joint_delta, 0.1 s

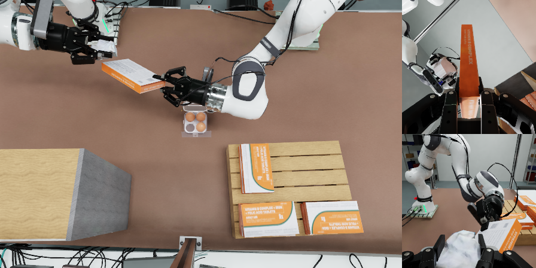R joints 16 -20 -10 -138 72 105 -115, 417 -241 447, -4 95 -32, 100 4 0, 50. L joints -15 37 -27 -95 -96 117 -98, 474 -115 356, -24 -97 3, 61 -17 -78, 26. Camera 876 35 1040, -32 0 -95, -2 100 0

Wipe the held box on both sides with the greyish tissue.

R499545491493499498450460 L498508498498504521219474
